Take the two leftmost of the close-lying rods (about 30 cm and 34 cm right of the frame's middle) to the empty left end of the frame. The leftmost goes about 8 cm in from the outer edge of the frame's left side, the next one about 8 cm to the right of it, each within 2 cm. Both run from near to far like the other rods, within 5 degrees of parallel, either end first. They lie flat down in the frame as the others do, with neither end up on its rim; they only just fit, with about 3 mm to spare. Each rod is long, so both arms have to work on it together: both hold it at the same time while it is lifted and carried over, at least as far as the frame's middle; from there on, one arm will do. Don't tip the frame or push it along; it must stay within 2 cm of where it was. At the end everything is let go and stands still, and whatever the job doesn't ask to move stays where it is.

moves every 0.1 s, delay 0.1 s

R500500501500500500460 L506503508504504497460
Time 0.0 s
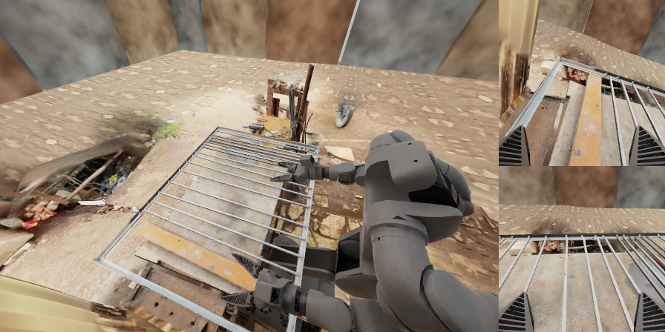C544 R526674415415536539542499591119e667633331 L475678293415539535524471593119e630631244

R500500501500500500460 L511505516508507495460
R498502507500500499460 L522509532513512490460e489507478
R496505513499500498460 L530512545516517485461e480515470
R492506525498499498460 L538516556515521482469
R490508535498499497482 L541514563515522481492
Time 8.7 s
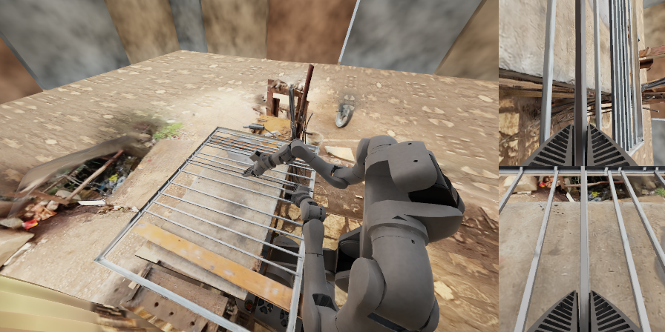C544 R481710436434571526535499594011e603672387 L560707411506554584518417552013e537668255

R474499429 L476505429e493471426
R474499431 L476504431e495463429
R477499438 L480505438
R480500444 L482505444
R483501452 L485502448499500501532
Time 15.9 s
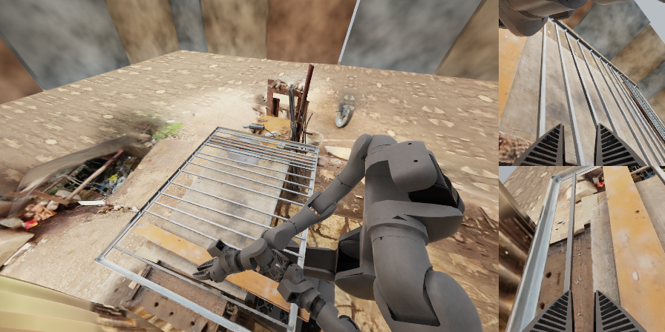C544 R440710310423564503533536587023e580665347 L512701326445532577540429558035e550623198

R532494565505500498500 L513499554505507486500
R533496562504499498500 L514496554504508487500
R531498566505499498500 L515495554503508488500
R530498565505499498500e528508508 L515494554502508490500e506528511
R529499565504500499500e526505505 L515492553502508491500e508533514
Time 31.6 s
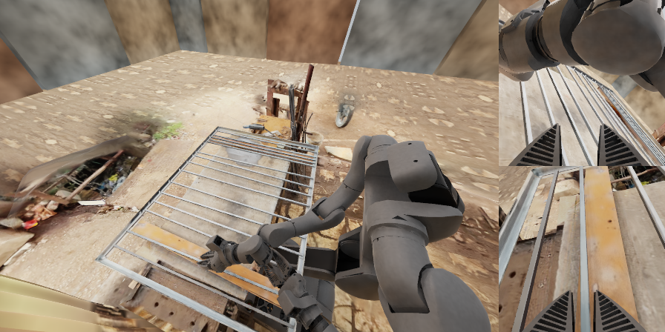C544 R440716316428568512535520592023e581659336 L512687315448518584558436550043e537613201

R517472508
R519469521
R521470532
R518478536e516501493
R516486531e513500492
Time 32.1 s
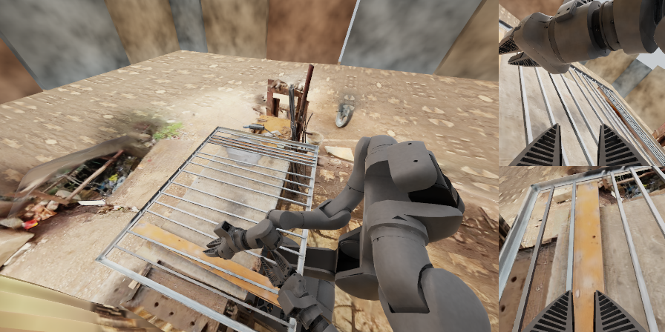C544 R448702327427568512534520592023e587662335 L512687315448518584558436550043e537613201

R511492518
R506496512
R502499507
R501500503e501497496
Re500497495
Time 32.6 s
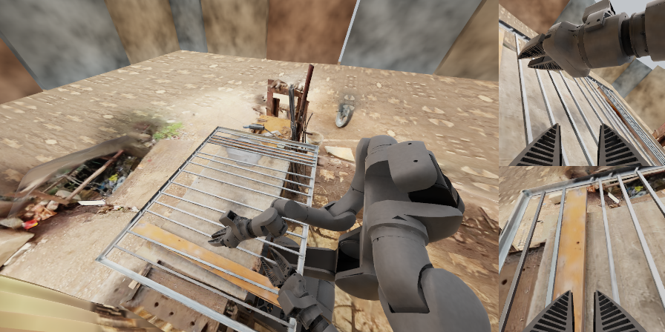C544 R451700332428568512534520592023e590662334 L512687315448518584558436550043e537613201

hold
R499499503
R499499503
R499499502
R499499502
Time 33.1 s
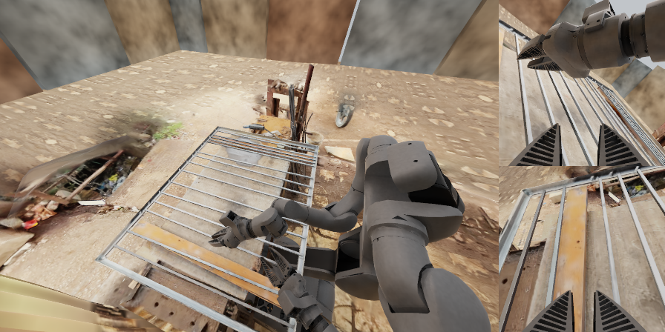C544 R451700332428568512534520592023e590661333 L512687315448518584558436550043e537613201

hold
hold
hold
hold
hold
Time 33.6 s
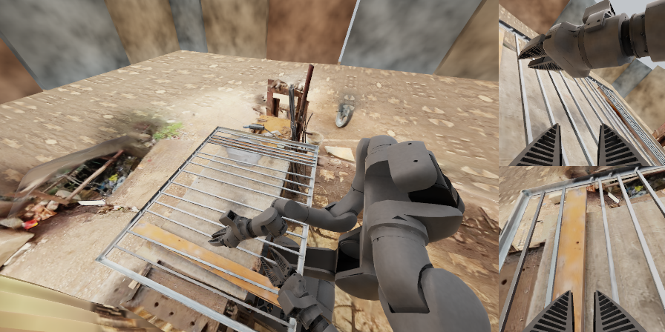C544 R451700333428568512534520592023e590661333 L512687315448518584558436550043e537613201

hold
hold
hold
hold
hold
